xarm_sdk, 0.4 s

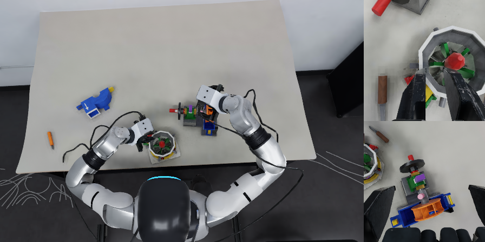R 351 -109 237, 43 52 -74, 89 -40 23, 81. L 276 76 90, 22 -61 -76, -93 -37 3, 17. Camera -10 -36 1051, 34 0 -94, -1 -100 -1
right.set_servo_cartesian([350.7, -109.2, 237.3, 162.6, -39.1, 76.9])
right.set_gripper_position(825)
left.set_servo_cartesian([276.3, 76.4, 89.8, 178.0, -40.5, -66.8])
left.set_gripper_position(177)

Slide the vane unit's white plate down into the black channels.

right.set_servo_cartesian([353.2, -102.7, 241.5, 160.9, -38.4, 79.6])
right.set_gripper_position(836)
left.set_servo_cartesian([286.5, 85.4, 85.0, 179.9, -40.0, -65.5])
